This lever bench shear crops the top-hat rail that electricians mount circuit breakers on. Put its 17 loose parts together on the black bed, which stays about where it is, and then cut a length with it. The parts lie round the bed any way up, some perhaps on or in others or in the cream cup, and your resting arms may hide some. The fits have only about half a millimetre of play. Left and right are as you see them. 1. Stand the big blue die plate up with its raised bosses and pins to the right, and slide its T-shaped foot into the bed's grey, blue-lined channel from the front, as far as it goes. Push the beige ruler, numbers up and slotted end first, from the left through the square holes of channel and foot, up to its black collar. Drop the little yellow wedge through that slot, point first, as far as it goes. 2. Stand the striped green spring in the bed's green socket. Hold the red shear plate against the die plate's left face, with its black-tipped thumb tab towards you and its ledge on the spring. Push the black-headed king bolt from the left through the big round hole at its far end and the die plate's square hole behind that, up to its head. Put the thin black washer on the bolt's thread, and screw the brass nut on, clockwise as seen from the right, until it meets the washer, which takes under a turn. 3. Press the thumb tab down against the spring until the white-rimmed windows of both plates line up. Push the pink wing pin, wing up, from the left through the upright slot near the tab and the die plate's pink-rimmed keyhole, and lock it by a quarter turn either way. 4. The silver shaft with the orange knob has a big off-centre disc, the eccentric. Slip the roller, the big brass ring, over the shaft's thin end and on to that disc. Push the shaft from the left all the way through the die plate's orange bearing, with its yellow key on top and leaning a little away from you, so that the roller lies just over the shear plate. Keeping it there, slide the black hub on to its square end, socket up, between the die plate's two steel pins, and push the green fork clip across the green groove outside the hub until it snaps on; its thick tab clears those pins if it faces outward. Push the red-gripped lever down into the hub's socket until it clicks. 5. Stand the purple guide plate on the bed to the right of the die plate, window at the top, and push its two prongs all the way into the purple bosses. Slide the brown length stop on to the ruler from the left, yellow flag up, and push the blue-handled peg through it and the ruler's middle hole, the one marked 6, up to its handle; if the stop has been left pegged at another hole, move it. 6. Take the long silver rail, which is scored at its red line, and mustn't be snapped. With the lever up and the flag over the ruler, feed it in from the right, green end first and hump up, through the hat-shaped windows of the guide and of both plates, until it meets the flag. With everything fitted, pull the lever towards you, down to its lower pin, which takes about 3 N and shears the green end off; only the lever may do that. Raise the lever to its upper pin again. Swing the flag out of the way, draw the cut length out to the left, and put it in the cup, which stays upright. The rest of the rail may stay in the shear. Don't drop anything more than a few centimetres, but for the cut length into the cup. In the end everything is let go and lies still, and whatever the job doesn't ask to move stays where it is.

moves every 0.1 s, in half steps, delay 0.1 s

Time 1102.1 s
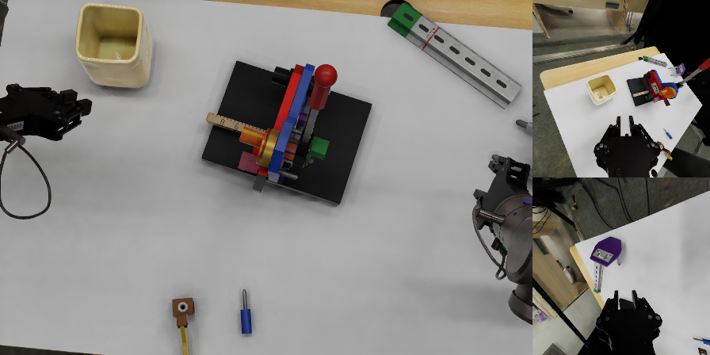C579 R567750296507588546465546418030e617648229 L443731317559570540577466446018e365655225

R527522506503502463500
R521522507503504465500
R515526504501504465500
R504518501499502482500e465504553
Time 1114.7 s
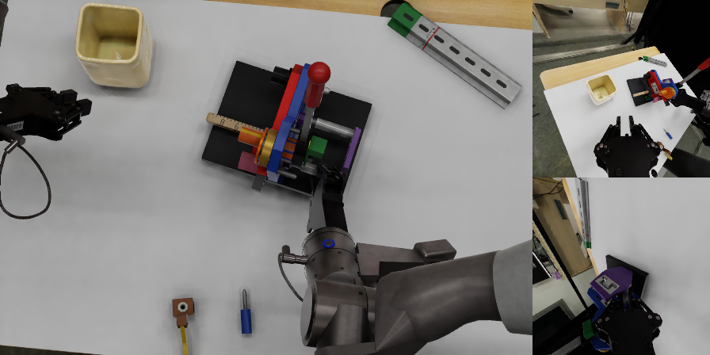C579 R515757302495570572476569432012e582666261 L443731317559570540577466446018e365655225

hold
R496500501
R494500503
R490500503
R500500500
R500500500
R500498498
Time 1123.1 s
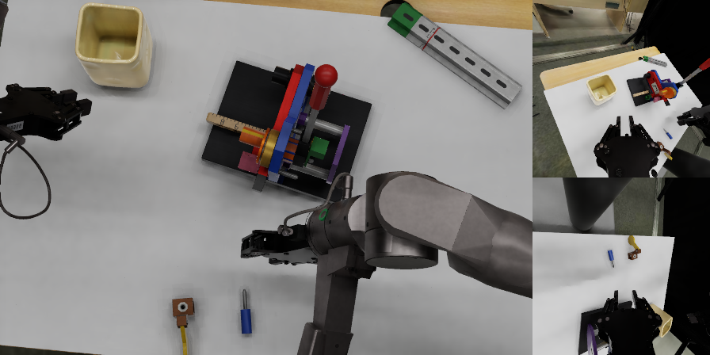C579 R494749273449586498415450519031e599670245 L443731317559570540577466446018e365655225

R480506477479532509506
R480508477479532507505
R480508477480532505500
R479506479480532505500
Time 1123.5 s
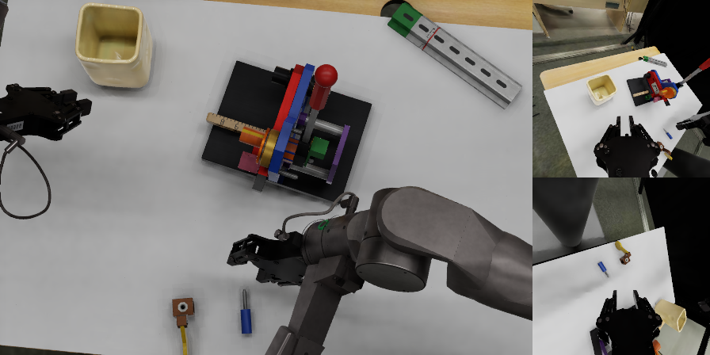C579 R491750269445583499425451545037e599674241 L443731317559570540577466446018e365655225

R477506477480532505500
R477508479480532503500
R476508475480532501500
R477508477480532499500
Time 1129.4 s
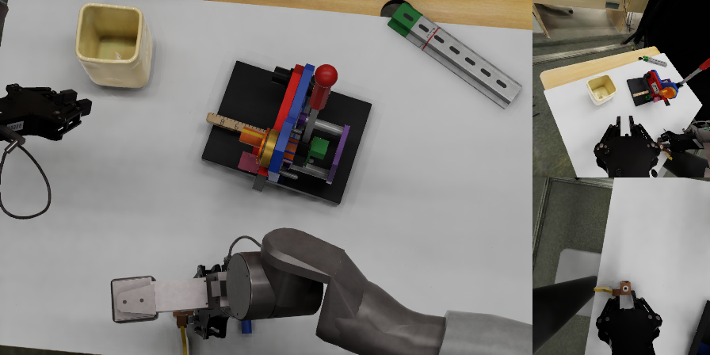C579 R474770259463593494493503600022e573697234 L443731317559570540577466446018e365655225

R500502498500498500479
R500502498500500500479
R500502498500500500479
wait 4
R500490498 L502500500504508501500
R500480498 L504498499509518505500
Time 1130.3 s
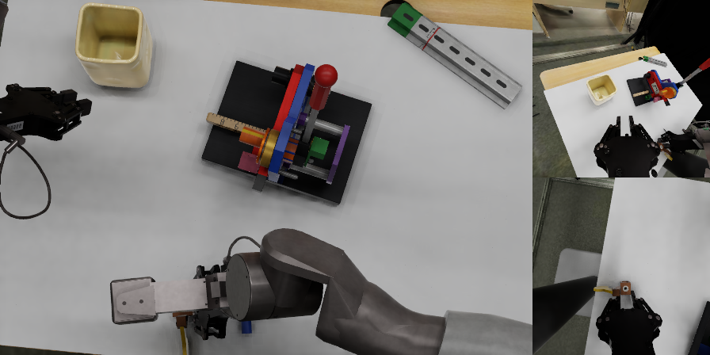C579 R474770258463593494493503600022e574697234 L444730317560570540576467444018e365655225

R508460499496502503490 L510496497513526506500
R516448502492506503490 L517494493515532506500
R533444507487510506490 L523492491513528506500
R545444506483514507490 L525490492511524507500
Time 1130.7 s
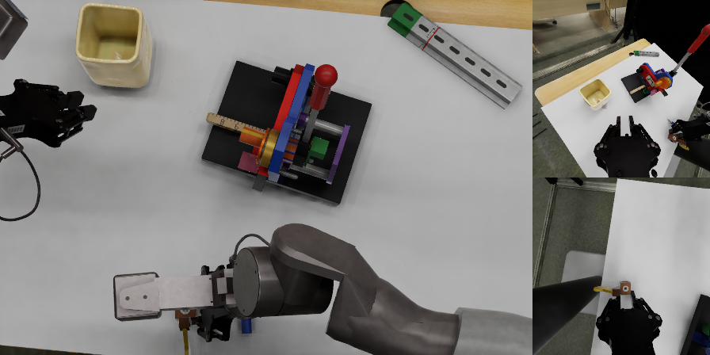C579 R477761257460591489496510599022e578695234 L446730315563570534564478427018e366655226

R554450510482516505490 L529488490511524505500
R552450509481514507490 L531488488510522503506
R556452512479516507490 L534488485511522505506
R557452514481516507490 L536486483511524505500
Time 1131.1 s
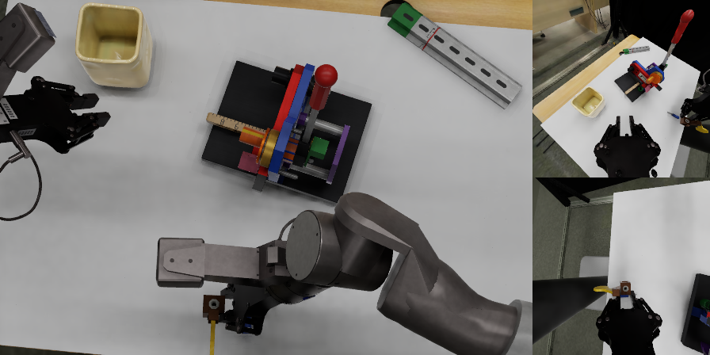C579 R488750258455587480506525597022e587691232 L451728313565570529552487416023e366657227

R557454516481516507490 L540484482511526505500
R559456516479516507490 L542484484511524505500
R557458518480516505490 L544484482510524503500
R557460520480518505490 L546484479511524505506
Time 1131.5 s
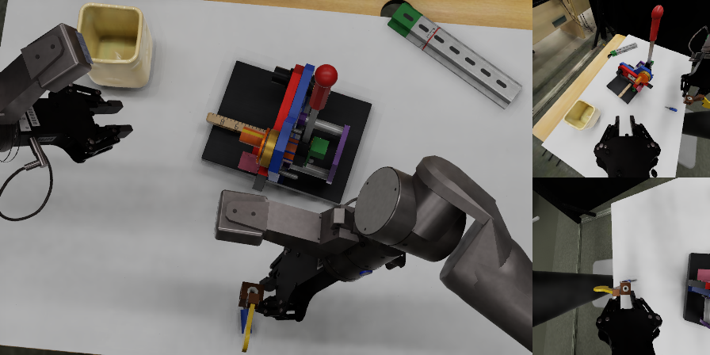C579 R499741260448581473514540591022e596686229 L459725309567571522536495407023e367659230

R558460524479518507490 L549484479511526505506
R552468523481516507490e538460499 L548484479510524503500
R552468527481516507490e537456505 L551482478511524505500
R561466530477518505490 L559480473513530506500
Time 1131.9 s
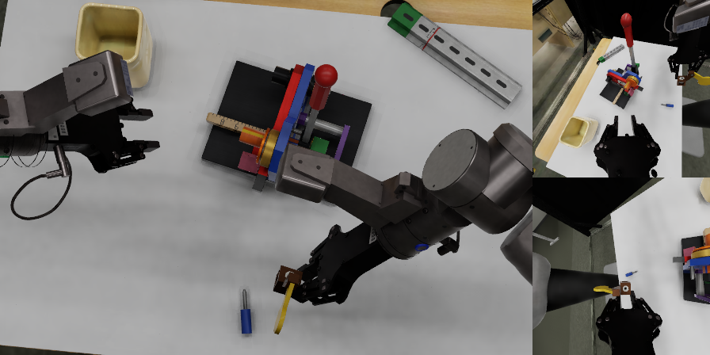C579 R509733264440573467521555581022e602681227 L467723305567573516520504402029e369662233

R546474526482516505490 L550482481510524503500
R540478529482516505490 L549484479511524505505
R542472526473520508490e522462511 L559484473515530506505
R534482525482516505490e522460513 L548484479510522503500
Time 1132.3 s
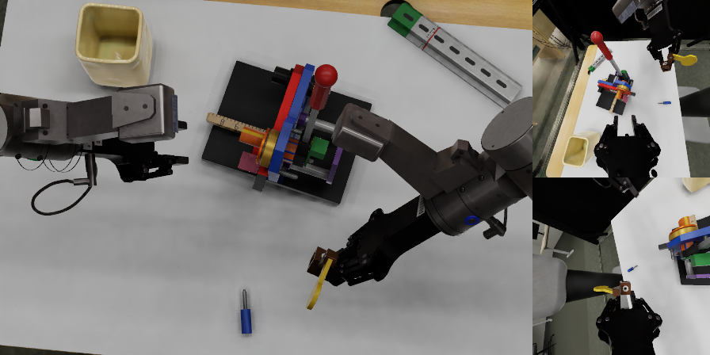C579 R517727268432563463527569567022e606675227 L478720300566575510499514401033e373666238

R532490528484514502490 L548486479508522503500e524524525
R526484527475518508490 L557486474513530508500e534530538
R521492531471524510490 L570482468515536506500
R510496529469524510490e496492517 L568484470517536506500
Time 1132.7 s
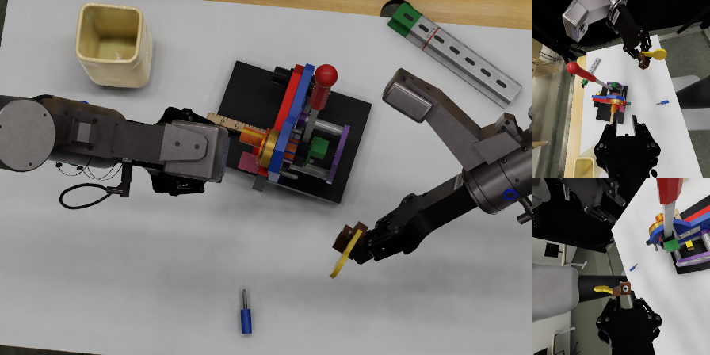C579 R523725274425554463532580551022e608672230 L488718295564577503479521405033e379670246

R491506523467522511490e491500521 L563490475517536508500
R483516525471522508490 L559492473515538508500
R466522517473520508490 L552498480515536508500
R461524510475516508490 L542502486515532506500
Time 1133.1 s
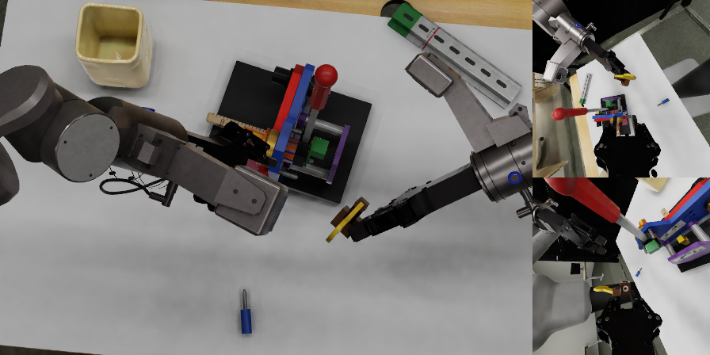C579 R520728278416541465533591527022e605673232 L499717290559581497454530416033e386672255

R468514505483510508490e488508514 L527502490509522505500
R486506502495506505490e502488514 L523506491509522505500e519480534
L523510493513528506500e520474538
R503498504 L516508496511522507500
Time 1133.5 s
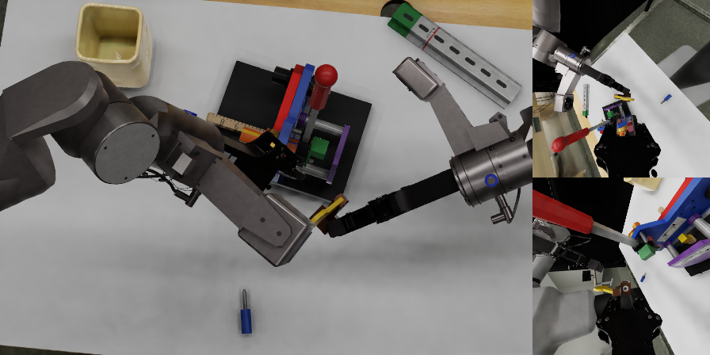C579 R516730279413535467531593519022e603675234 L505718288555583493438534429033e391671261

R500496502 L512510498505510503500
R500496502e506480515 L510512499502506502500
Re508474517 L510514497e504486514
R504500501 L510512499502504500500e504482514
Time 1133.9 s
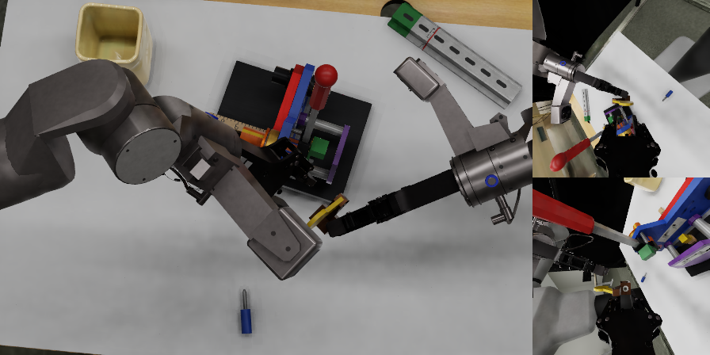C579 R516730279412535467530593519022e604673235 L507720287553584492434535433033e394669265

L506512499
L506512499502504502500
R498496502e504484514 L508508499
R498496502e504484514 L504502499
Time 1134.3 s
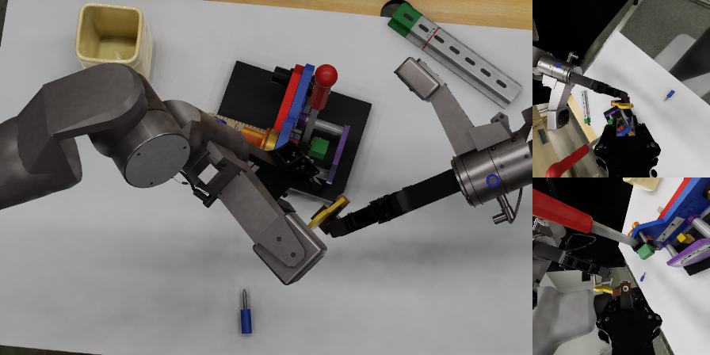C579 R515730279412535467530594519022e605671236 L508722287552585492432535435033e394667266

Le499490506
hold
hold
hold
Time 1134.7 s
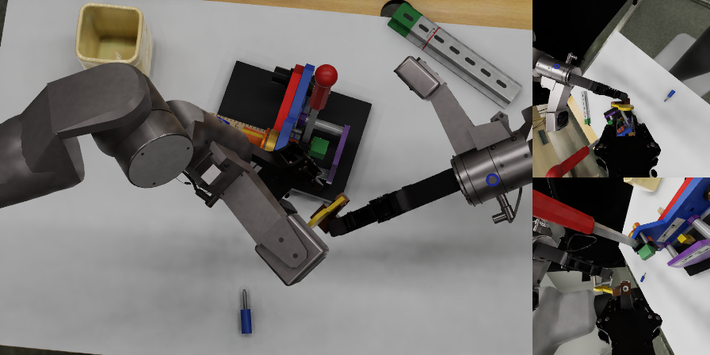C579 R516730279412535467530593519022e605670237 L508722287552585492432535436033e395667267

hold
L505512495
L509524493502500498500
L507518493
L507516493
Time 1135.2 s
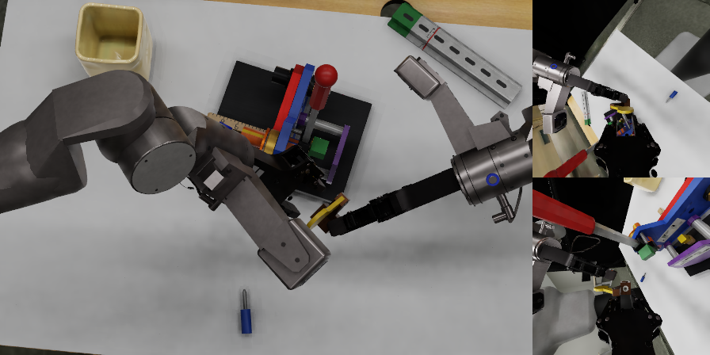C579 R516730279412535467530593519022e605670237 L509725287553585493433536436033e395668267

L512518496
L511520494
L505512495
L506508497
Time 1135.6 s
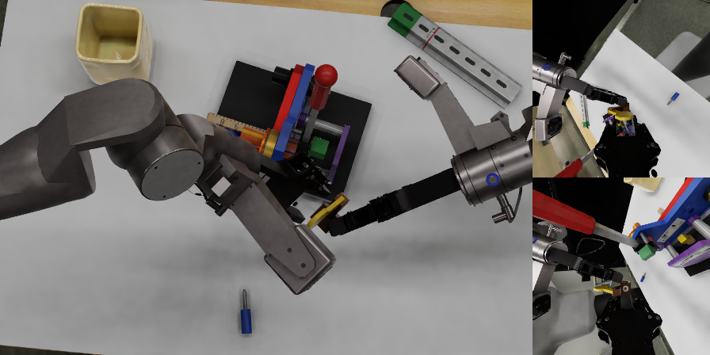C579 R516730279412535467530593519022e605670237 L511728286553585493433537436033e396669267

L508510499
L510514497
L508514497
L508512497
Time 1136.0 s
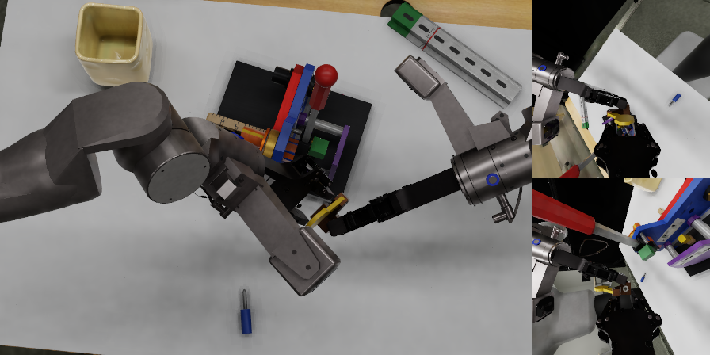C579 R516730279412535467530593519022e605670237 L512730286553585493433537436033e397670267

L504506499502500500466
L502502498502500500466
L502500498500500500478
L502500498500500500479
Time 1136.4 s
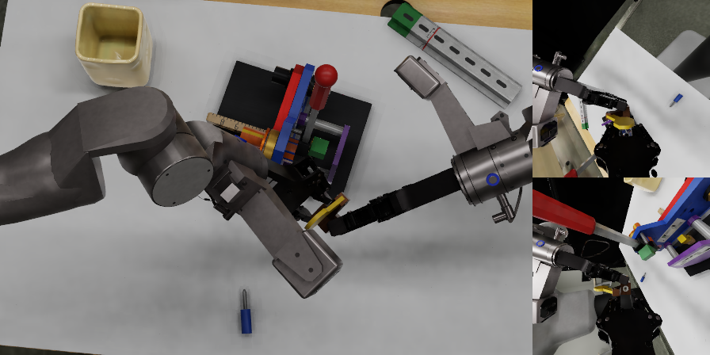C579 R516730279412535467530593519022e605670237 L512731286553585493433537436022e398670267

L502500498500500500479
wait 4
R500500500500500500514
R500500500500500500511
R500500500500500500509
hold
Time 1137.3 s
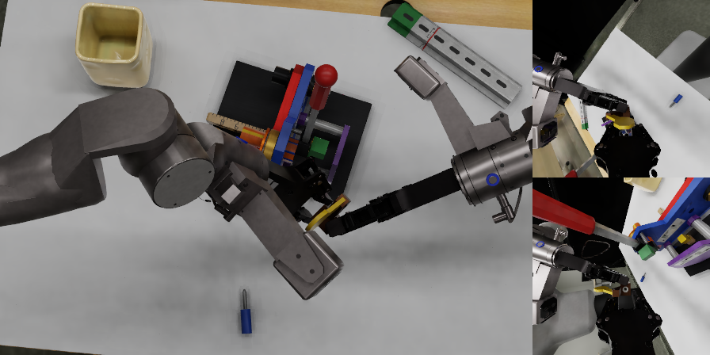C579 R516730279412535467530593519031e605669237 L512731286553585493433537436022e398671267

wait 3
R519494507
R536486513
R545484520
R545484520
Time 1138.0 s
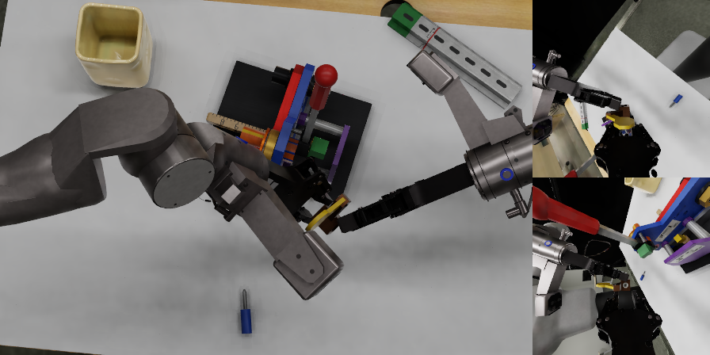C579 R521727281412535467530594519031e607667237 L512731286553585493433537436022e398671267

R530492514505504493500e516468500
R514500510512508488500e524468484
R518502510520512485500 L497488505498494502490
R526502514526516482500 L491476507499490504490
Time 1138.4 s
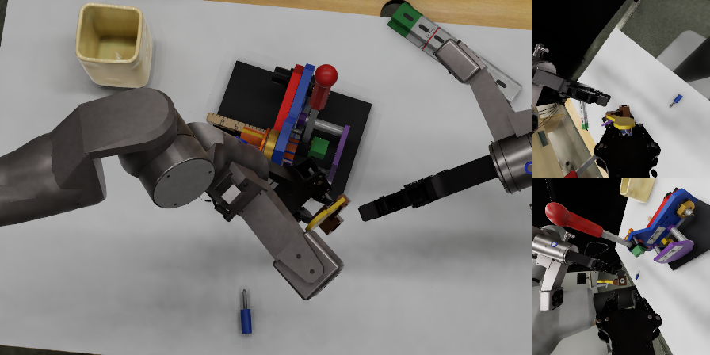C579 R526727284414544475538589525031e611662234 L512731286552585494433536434022e397670267

R537502521526518482500 L475468526499486506490
R542502524524518482500 L456472543497482508490
R531502516514512488500 L465480537499486506490
R528500514513508492500 L465494535499490506490
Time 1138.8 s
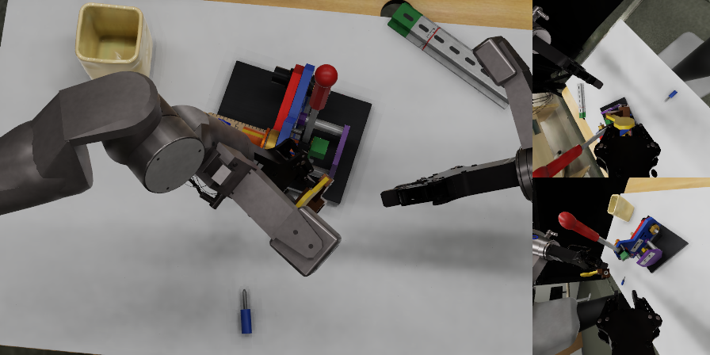C579 R533728289418557493552579533031e616658225 L506726292548588497439532427021e395667267

R535504521517510490500 L453504541495488507490
R542506526516512486500 L443506555495484507490
R540504525516512488500 L445510552497486505490e477476495
R540502525518512487500 L445516550497488505490e481476497
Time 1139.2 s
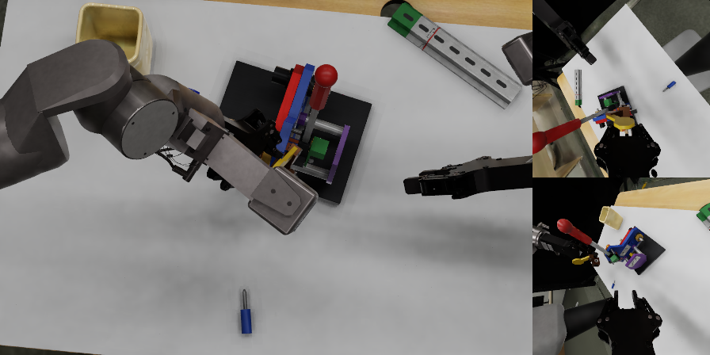C579 R541729294423564507561570538031e618655221 L496727300545589498444527422021e392665266

R544504524516514488500 L443522551495488507490
R524502513509508493500 L464514531497492505490
R524502513509506493500 L468516529497492505490
R529502520515510490500 L459524536495490505490
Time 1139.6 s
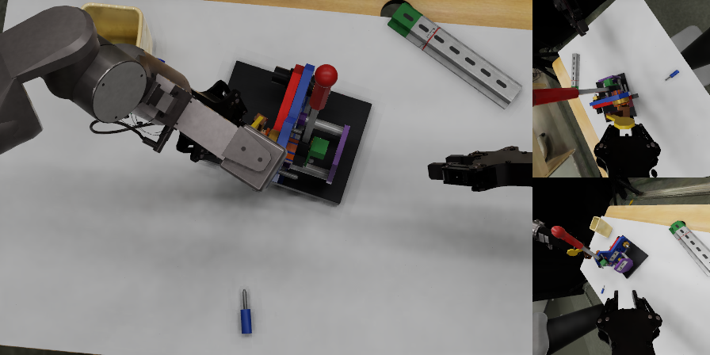C579 R547729298428567518568562540031e620652216 L488731307542591498448523418021e390662265

R540504523518512485500 L446532548493488505490
R521502509511506492500 L466522529494492503490
R517502508511508492500 L469526525495492505490
R522504515514512488500 L464536529493490505490e505490509
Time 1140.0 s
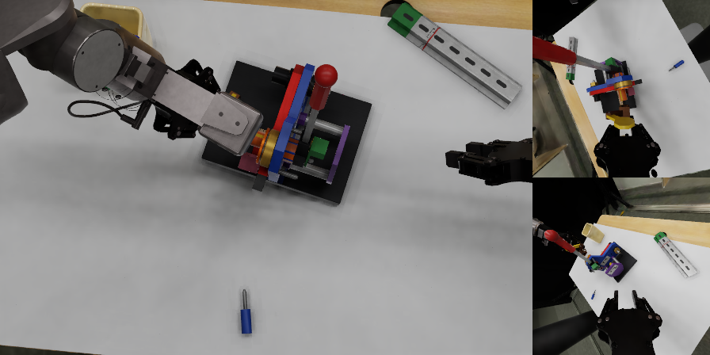C579 R553730302436570531576551540031e621650213 L480736314539592497453518414021e390662265

R526504512516512488500 L455546539491488505490e508492511
R515502506509506493500 L470526529495492505490
R508504501509506493500 L477532522492492503490
R509502505514510488500 L477546523490490503490
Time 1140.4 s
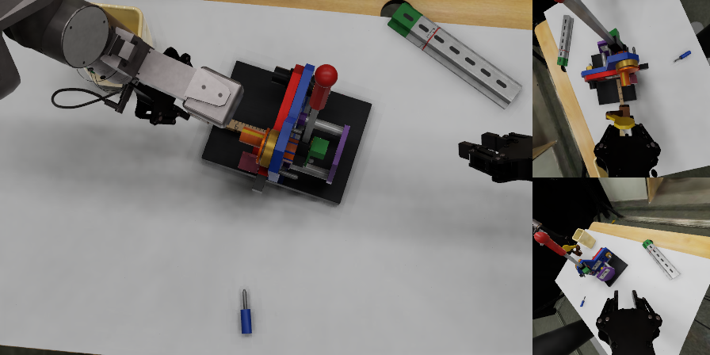C579 R557730305444571542582542539031e622648210 L474743320537593495458512410021e392662267

R510504501514510488500 L466560527489486506490
R504504497509506493500 L480536515492492503490
R501504494 L491534507492494503490
R499502496 L497540505492492503490
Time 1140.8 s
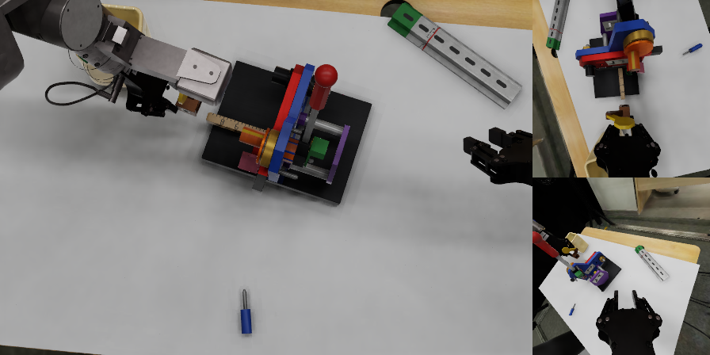C579 R558731305450571550586534538031e622646208 L469752324535593492464506407021e396664269

L494544503492492503490
L496534503492494501490e520502513
L498520502e514494512
L497516505
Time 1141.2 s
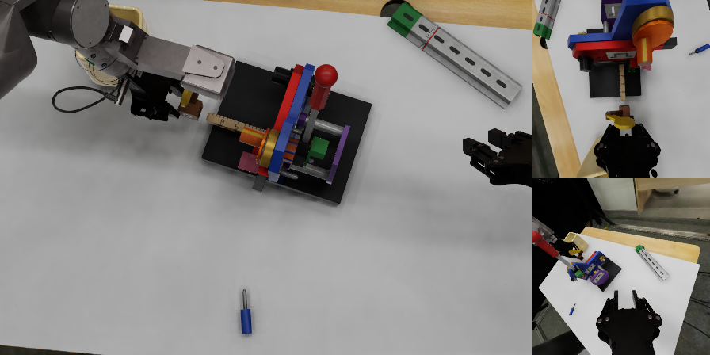C579 R558731305450571550586534538031e622646207 L468759324534593489468500405021e399666270

L503516504
L504516499
L502514498
L502514500
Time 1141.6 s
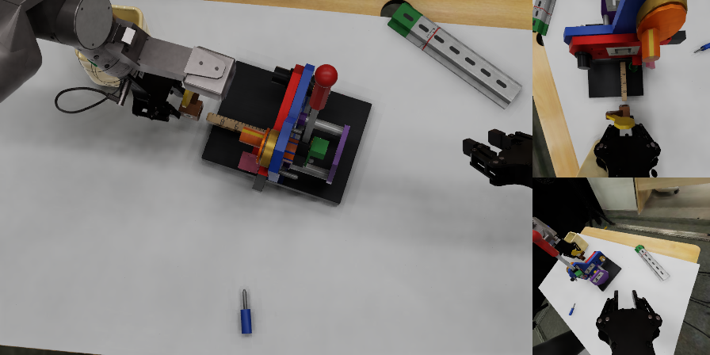C579 R558731305450571550586534538031e622646207 L468762325534593489468500405021e401667271

L502516500500498500490
L502516500
L502510498
L502502500
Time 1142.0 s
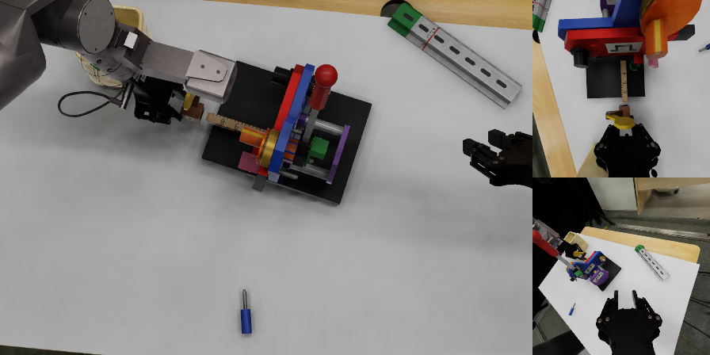C579 R558731305450571550586534538031e622646207 L469764325534593489469500405021e402668271

hold
hold
L506500497
L512498496
L514498496
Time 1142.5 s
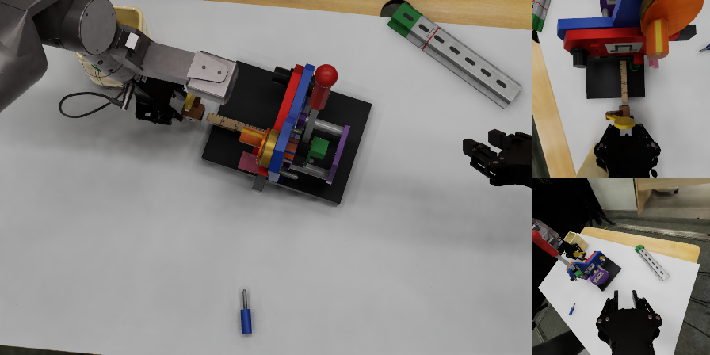C579 R558731305450571550586534538031e622646207 L470764324534593489469500405021e402668271

L512498496
L508500497
L508500497
L510500497
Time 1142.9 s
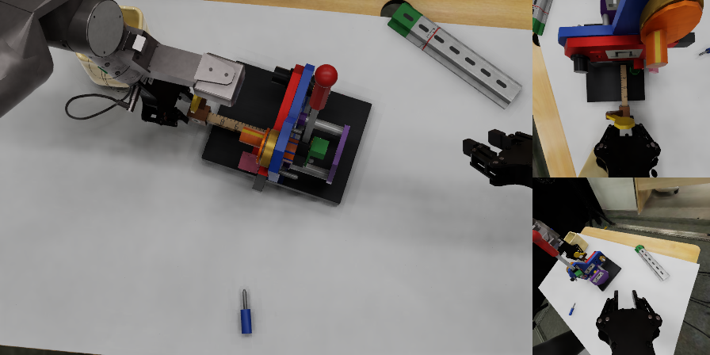C579 R558731305450571550586534538031e622646207 L471764324534593489469500405021e402668271

L510500497
L510500497
L510500497
L508500499
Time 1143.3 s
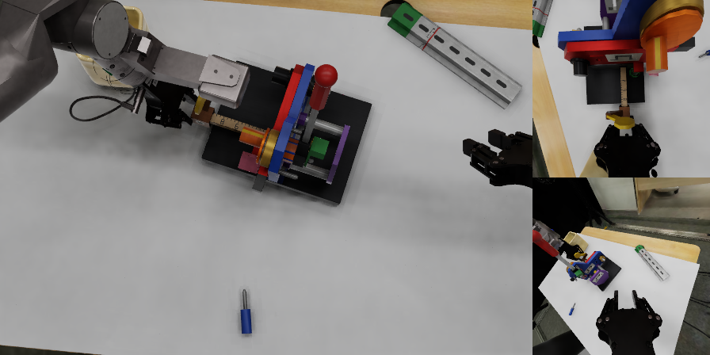C579 R558731305450571550586534538031e622646207 L473764323534593489469500405021e403668271

L504500499
hold
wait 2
L506500499500500500508
L510500497
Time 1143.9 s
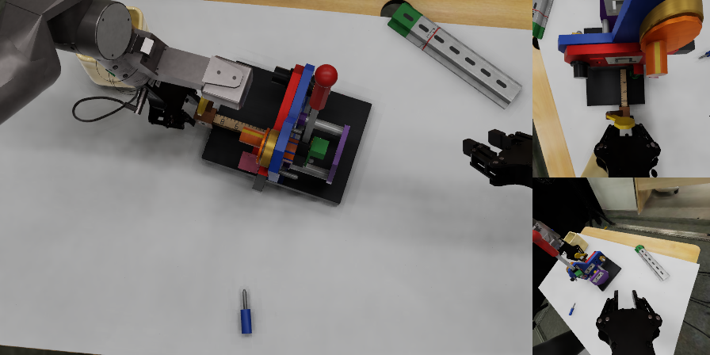C579 R558731305450571550586534538031e622646207 L473764323534593489469500405021e403668272

L514500496
L515500494
L517500493
L515500494
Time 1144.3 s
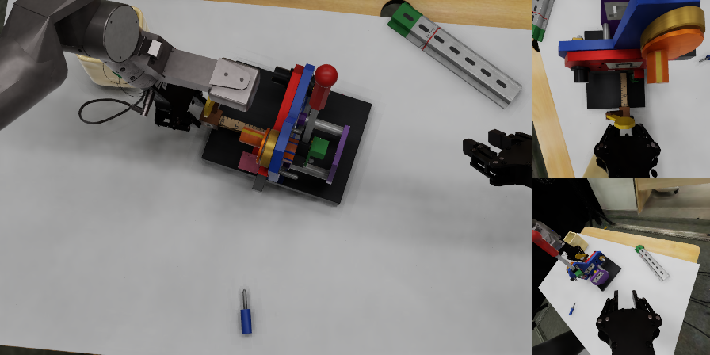C579 R558731305450571550586534538031e622646207 L476764322534593489469500405022e404669272

L516500496
L516500496
L515500494
L513500494
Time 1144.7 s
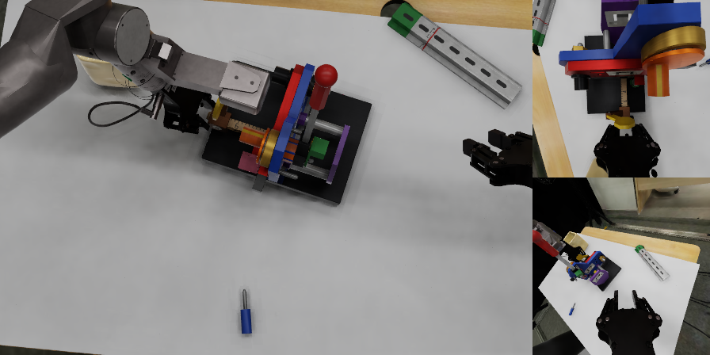C579 R558731305450571550586534538031e622646207 L478764322534593489469500405022e405669272

L513500494
L516500496
L516500496
L515500494
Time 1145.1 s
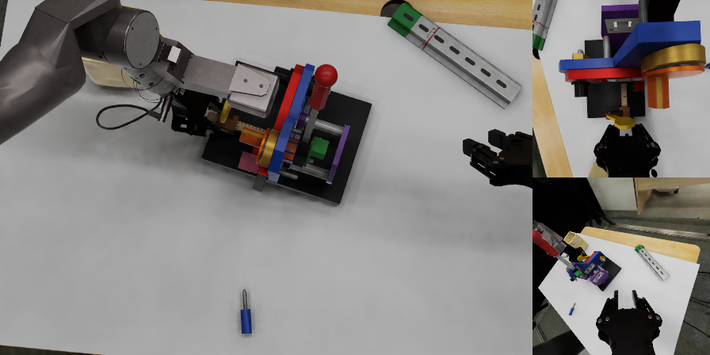C579 R558731305450571550586534538031e622646207 L481764321534593489469500405022e406670272

L513500494
L515498494
L510500497
L506500499
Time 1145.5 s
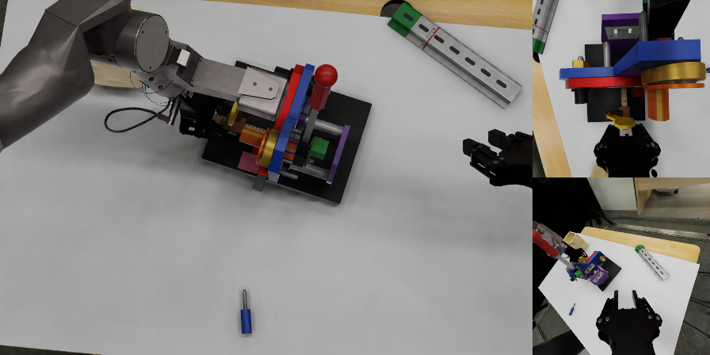C579 R558731305450571550586534538031e622646207 L483764320534593489469500405022e407670273

hold
hold
hold
R495502497499504508500 L498500500500500500490
R491502495500510516500
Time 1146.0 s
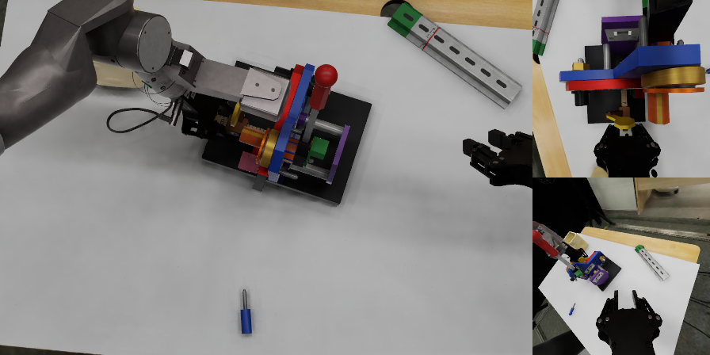C579 R557730305449569551586536537031e622646207 L484764320534593489469500405022e407670273

R470510476497514521500 L498500500500500500514
R450516461493516523500 L498500500500500500512
R461514467494508515500 L498500500500500500508
R461514467493504509494 L496494503
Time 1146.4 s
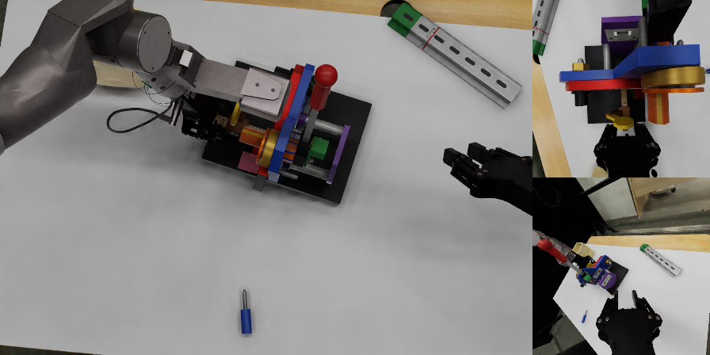C579 R551732300445564554583548528031e622647206 L483764320534593489469500405032e407670273

R450512465491508509494 L494486503
R435516453487508510500 L494482503
R458510472493504507500 L496488503
R458510472493500505500 L496482503
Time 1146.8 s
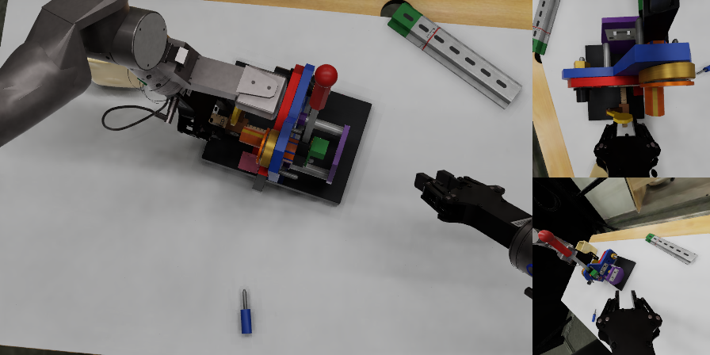C579 R542735294445564554582553521026e622648207 L482762320534593489468500405032e406669273

R449514467490502501500 L492474503
R433514457488502504500 L491468505
R453508470493502505500 L494478503
R457512470492502501494 L494480503499490496500
